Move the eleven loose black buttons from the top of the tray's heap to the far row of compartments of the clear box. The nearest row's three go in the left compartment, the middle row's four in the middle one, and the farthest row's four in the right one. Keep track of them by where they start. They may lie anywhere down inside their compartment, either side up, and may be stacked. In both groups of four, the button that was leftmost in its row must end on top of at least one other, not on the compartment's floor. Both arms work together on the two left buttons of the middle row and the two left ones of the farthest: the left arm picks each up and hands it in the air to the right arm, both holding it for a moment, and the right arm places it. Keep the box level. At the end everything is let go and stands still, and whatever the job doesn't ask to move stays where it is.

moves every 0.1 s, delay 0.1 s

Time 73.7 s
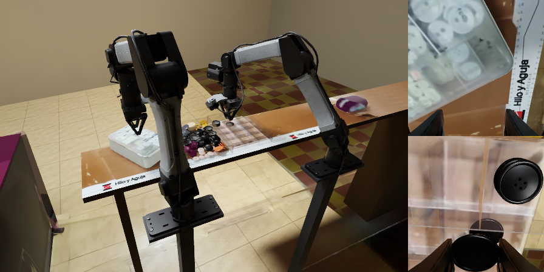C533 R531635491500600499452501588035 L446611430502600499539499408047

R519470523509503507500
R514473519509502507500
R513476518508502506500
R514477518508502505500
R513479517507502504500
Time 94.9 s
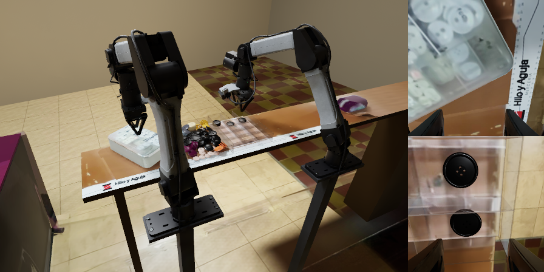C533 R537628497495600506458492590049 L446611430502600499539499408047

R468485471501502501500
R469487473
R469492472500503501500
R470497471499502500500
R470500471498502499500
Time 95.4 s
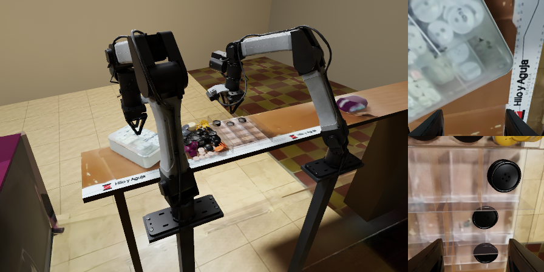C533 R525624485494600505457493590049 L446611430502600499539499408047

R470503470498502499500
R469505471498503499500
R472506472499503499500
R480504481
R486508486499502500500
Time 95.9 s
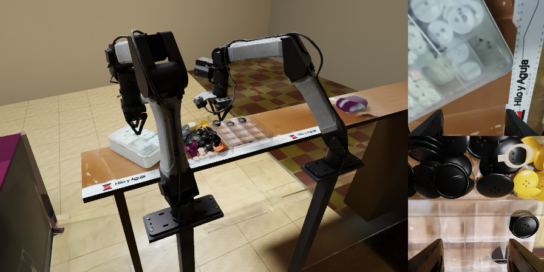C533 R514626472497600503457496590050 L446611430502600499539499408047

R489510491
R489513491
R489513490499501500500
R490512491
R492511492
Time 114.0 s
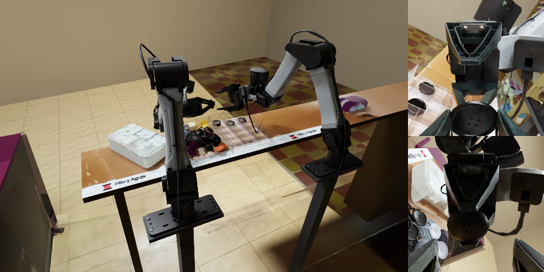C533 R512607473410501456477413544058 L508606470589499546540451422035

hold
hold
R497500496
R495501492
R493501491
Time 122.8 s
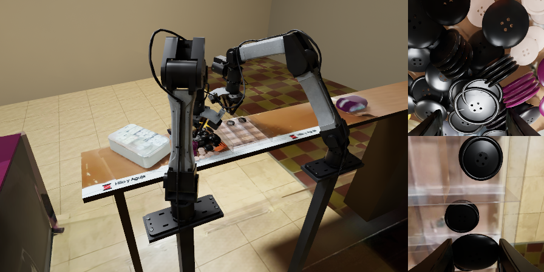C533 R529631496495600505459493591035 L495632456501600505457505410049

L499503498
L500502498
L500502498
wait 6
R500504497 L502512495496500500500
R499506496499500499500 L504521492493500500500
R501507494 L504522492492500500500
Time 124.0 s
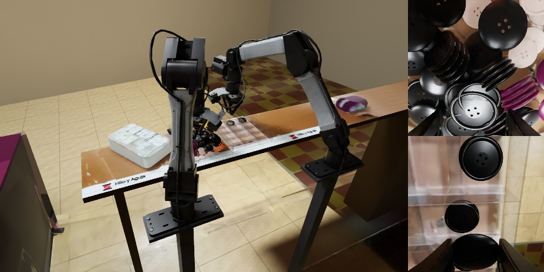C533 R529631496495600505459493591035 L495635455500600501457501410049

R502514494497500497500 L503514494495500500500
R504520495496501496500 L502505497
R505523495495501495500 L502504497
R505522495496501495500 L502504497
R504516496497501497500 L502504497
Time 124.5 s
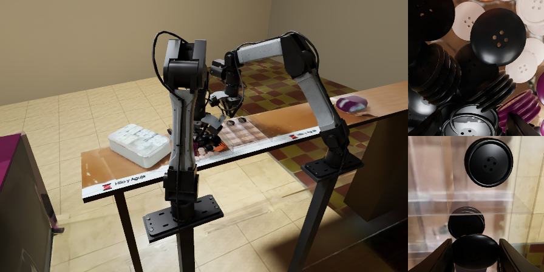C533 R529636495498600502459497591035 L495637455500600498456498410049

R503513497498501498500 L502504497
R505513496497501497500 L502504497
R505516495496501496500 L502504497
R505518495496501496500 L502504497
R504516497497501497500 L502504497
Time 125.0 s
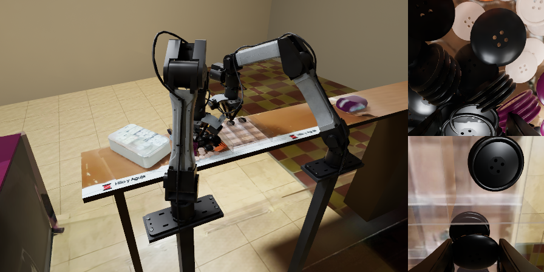C533 R530639495500600500459500591035 L495637455500600498456498410049

R503511497 L502504497
R503508498 L502504497
R503507498 L502504497
R503507497 L502504497
R503507498 L501504497
R503507498 L501504497
R503507497 L501504497
R503506497 L502504497
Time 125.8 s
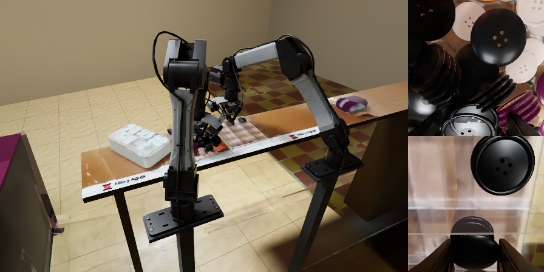C533 R530640494501600499459501591035 L495637455500600498457498410049

R503504498 L501504497
R503503498 L501504497
R503503498 L502504497
R502503498 L502504497
R501502499 L501504497
L501504497
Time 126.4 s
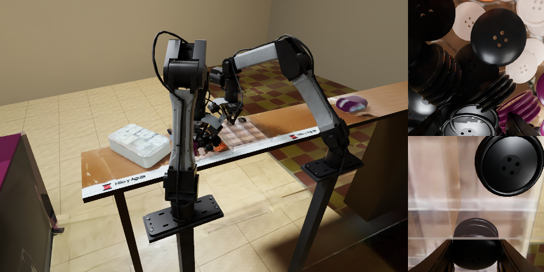C533 R531641494502600499459502591035 L495637455500600498457498410049

L501504497
R500500500500500500514 L501504497499500500478
R500500500500500500514 L502504497499500500478
R500500500500500500509 L501504496498499500489
L500504496498499500493
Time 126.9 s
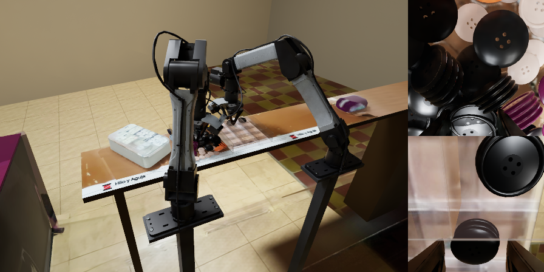C533 R531641494502600499459502591048 L496637455500600499457499410035

L500504496498499500493
L500503497498500500493
R498489501502500502500 L500495499501500499490
R497478503504500505500 L500487501504500499490
R495461505507500508500 L501470504510500499490
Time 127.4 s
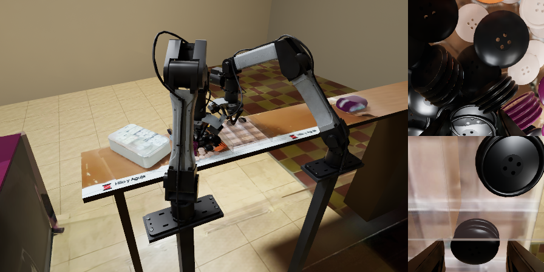C533 R531641494502600498459502591048 L496637455500600499457499410035

R493442506510500512500 L501453508515500498490
R491440507510498518510 L502451512517494493490
R493449506508496521510 L502456513518488488490
R495464502505493521505 L502467509514483484490
R499472502502491520500 L500472508512480482490
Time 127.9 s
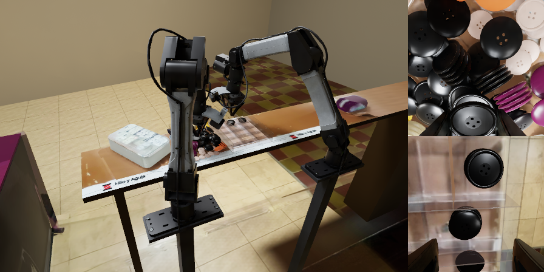C533 R528629494484599506459488590057 L497629454507599509464511407035

R499472501502490520500 L500471510511479480490
R497468500503490522500 L502468510512480479490
R495467496504489523500 L503468510512480478490
R495467493504489523500 L503467509511481477490
R494469491504488523500 L504467510510481477490
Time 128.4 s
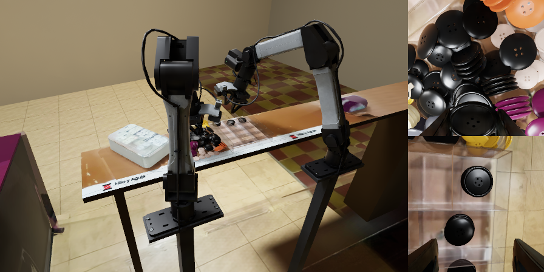C533 R527625494461592504455477587057 L497627455525595519492522403035

R494471490504488522500 L504466511510482476490
R495472490504488522500 L505466511509483476490
R495472489504488522500 L504466511509483475490
R495472489505488522500 L504466511509484475490
R495472488505488522500 L504465511508485474490
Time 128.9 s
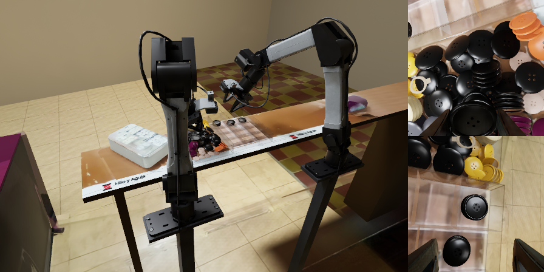C533 R525621490439579499453464581057 L498623456543585531521524405035

R495473487505488522500 L505464511507486474490
R496473487505488522500 L505464512507487473490
R496474486505487522500 L505463511506488473490
R497474486505487522500 L504463511506489472490
R497474485506487522500 L504463511505490472490
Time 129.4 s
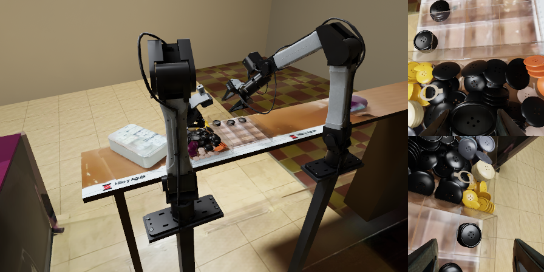C533 R522618485421561492454450574057 L499620460560568542544516411035

R497474485506487521500 L504464510504491472490
R497474485506487521500 L505466509502492471490
R497474486506487521500 L505468509501493471490
R498475485506487520500 L505470508499494470490
R498478485505487520500 L505473507496496470490
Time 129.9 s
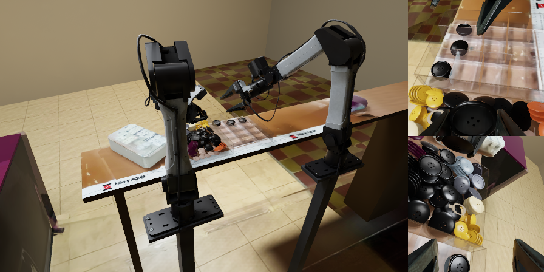C533 R519614480410540483459435564057 L501613464573545551556502417035

R498481485505487519500 L505475506494498469490
R498485486503487517500 L505476506493499470490
R497491486501487515500 L507478504491500470490
R496493487501487515500 L508480503489502471490
R495495487500487513500 L508484501486503473490
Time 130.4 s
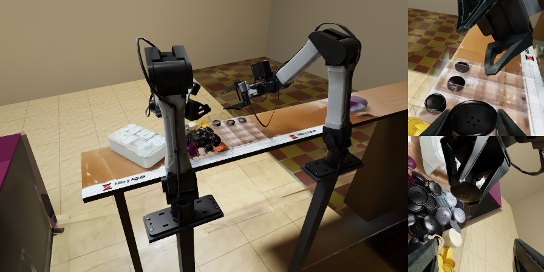C533 R516608476406518472469419550057 L504609469583518553556483419035

R495497488498488511500 L508487500485504477490
R496498490498490508500 L507489499485504481490
R495498489497491506500 L508489500487505484490
R494497489498491506500 L508489501488505485490
R493497491499491507500 L508490502489505486490
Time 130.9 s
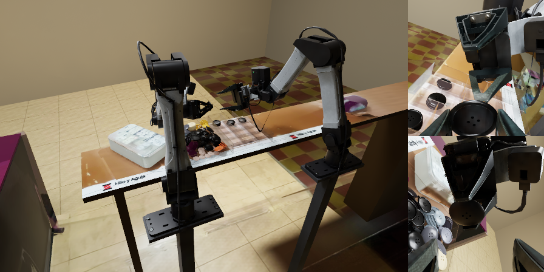C533 R514607474408505461477413543057 L506608470587504549546463420035

R495498494498494503500 L505492501490504489490
R496497497496496500500 L502492501491503493490
R496490500 L500490501496501497490
R496490501 L499487502
R496490501 L499486502504500500490
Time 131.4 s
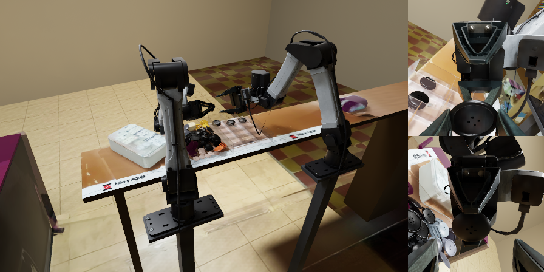C533 R514609471410502456476415546057 L508609470589500546540449424035

R496490502503500503500 L499486502504500501490
R496491502503500502500 L499487502504500501490
R497494502 L499487502505500501490
R498496502 L499486502507500502490
R499496501 L499489502505500501490
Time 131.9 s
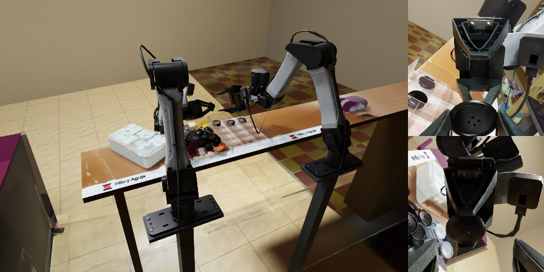C533 R513607472410501456476414545057 L508608469589500546539449424035

R499497501 L499492503504500501490
R500497500 L499496502
R500497500 L499498502
R500497500
R500497500
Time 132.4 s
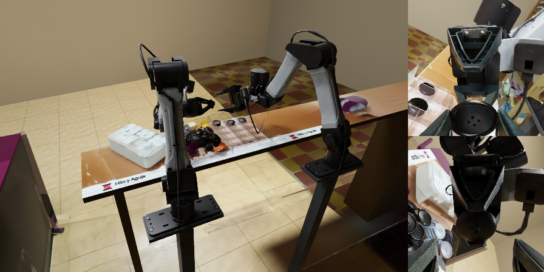C533 R513608472410502455476414544058 L508606470589499546540451422035

R500497500
R500497500
R500497500
hold
hold
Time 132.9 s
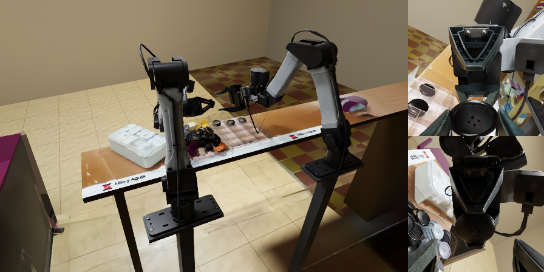C533 R513607472410501455477413544058 L508606470589499546540452422035

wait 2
R495500498
R491500496
R489500495
R490501497
R491502499
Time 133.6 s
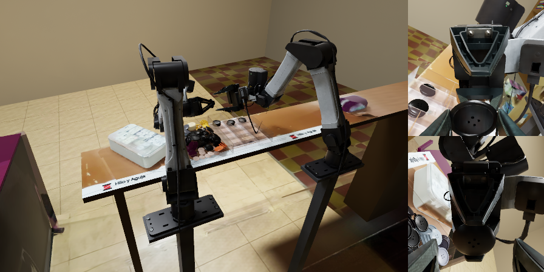C533 R510606469411501454477413543058 L508606470589499546540452422035

R491502500
R491503499
R492504500
R495505501
R497505503
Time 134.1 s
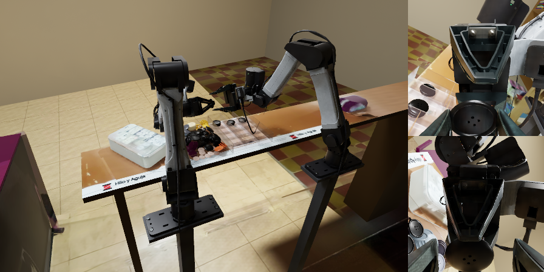C533 R507605468411501454477412542058 L508606470589499546540452422035

R498506503
R498506502
R499506502
R499506502
R499506502
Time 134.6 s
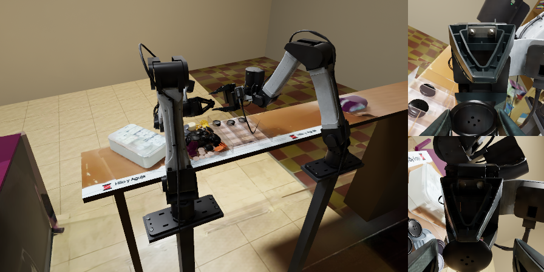C533 R507605468411501455478412542058 L508606470589499546540452422035

R499506502
R500506501
R500506501
R500504500
R500502500
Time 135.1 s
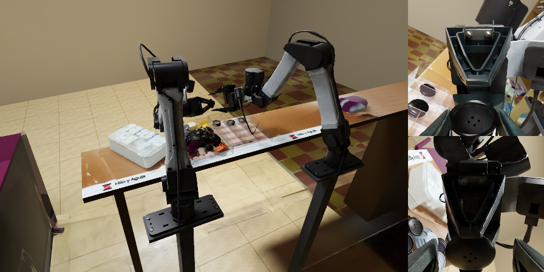C533 R507606469410502455477413543058 L508606470589499546540452422035

hold
hold
R500501500499500500471
R500501500499500500471
R500500500500500500486
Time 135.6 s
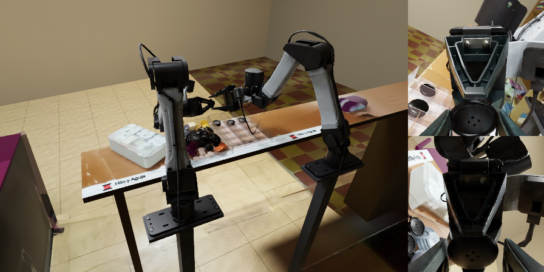C533 R507607469411502455477413544035 L508605470589499546540452422035

R500499500500500501494
R500499500500500501494
R500500500500500500494
R501499500500500500504
hold
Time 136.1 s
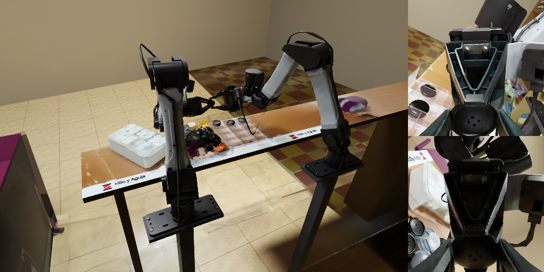C533 R507607469411501455477413544035 L508605470589499546540452422035

hold
hold
L500501499499500500515
L500501499499500500515
L500501499499500500510
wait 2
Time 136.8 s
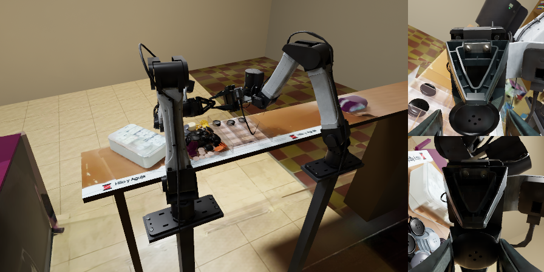C533 R507607469411501455477413544035 L508606470589499546540451422049

hold
R504500501 L495499496
R508500503 L490499494
R514500506 L481499489
R521500509 L470499485
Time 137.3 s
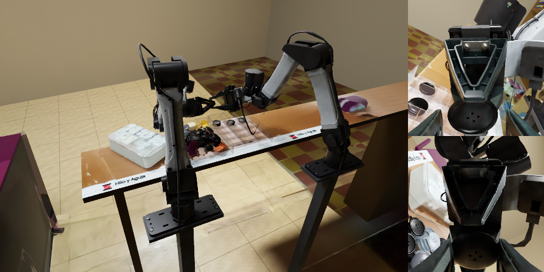C533 R507607469410501456477413544035 L506606469589499545539452422049

R522503511498504494500 L474503485500498502500
R518505509497507489500 L484506488499497505500
R514500509501509488500 L491506490503495509500
R511498514506512489500 L489503494510493515500
R510500518507513488500 L484506497511491520500
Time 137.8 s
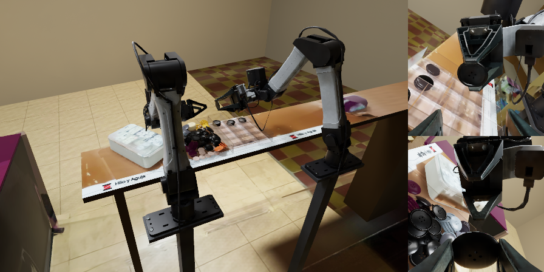C533 R514611472409515462464428559035 L499608464587507548543443430049

R508500522508514487500 L482509500510490524500
R506498524508514486500 L479507504513492529500
R506495527509514486500 L477505507512493532500
R506495527508513485500 L476507507510494533500
R506496527507513484500 L476508507507496533500
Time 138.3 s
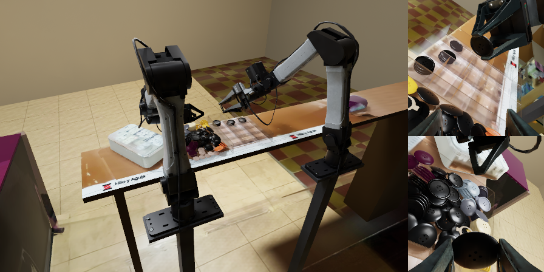C533 R518616477412540476455442568035 L495614461578531554562455436049

R506496527507513484500 L477510506504497532500
R507496526506513483500 L477510506502499532500
R507496525506512482500 L478510505500501531500
R506496524506511482500 L479509505499502530500
R505497524506511482500 L481509504498504530500
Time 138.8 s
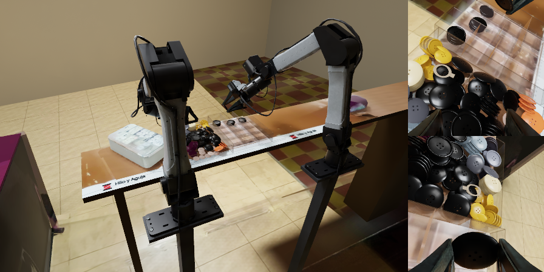C533 R523619484424564489452456576035 L488618460562559552575475439049

R504501522504511481500 L484510503497505529500
R504505520502511480500 L485510503496507528500
R504511519501511479500 L484511503495508528500
R505514518501511478500 L485513504494509527500
R504514517501511478500 L485517503492509526500
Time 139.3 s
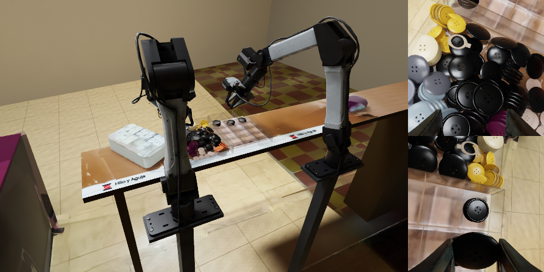C533 R527621490445584498451470582035 L485620459544580541573495432049

R503515516501511478500 L487521502490510525500
R503515516501510477500 L487521501489510524500
R502517513501510477500 L489520503489511523500
R500518510502510478500 L490519503490511522500
R499513508502507485500 L491515503493508517500
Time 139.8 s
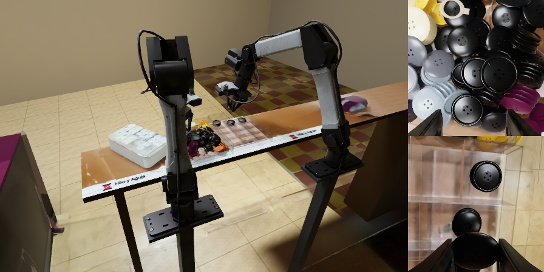C533 R530626494475597501454487588035 L483626458525594524562503422049

R498512507502506487500 L492514502493507515500
R499510506501506488500 L493513502493507513500
R497511504501505488500 L495513503493508512500
R497511502501504490500 L495512503494506510500
R497508502501502494500 L495512503493507512500
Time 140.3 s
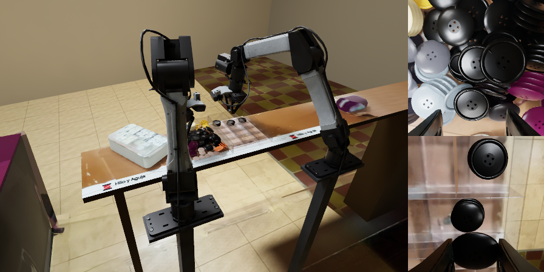C533 R530630495492600503459494591035 L482629458513598514553505416049

R497505503501501497500 L496513502491509513500
R496503502 L497514502491509513500
R496503501 L496512503494506509500
R496504500 L495509502497503506500
R496504499 L496506502498501504500
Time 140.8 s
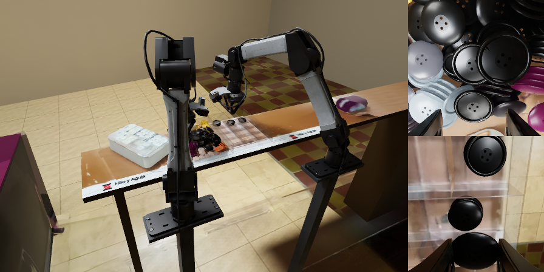C533 R530630496494600505460493591035 L481631458503600506545505411049

R497504499 L497506502498500503500
R498502499 L498506502
L499506502
L500505501
L500503501
